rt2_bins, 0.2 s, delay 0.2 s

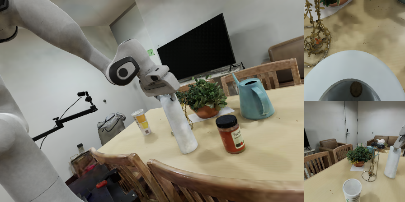R 523 -38 264, 27 3 -96, 9 -100 0, 64. Camera 166 -556 416, 47 86 -21, 76 -51 -40

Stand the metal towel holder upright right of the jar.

0 128 128 128 128 128 128 0
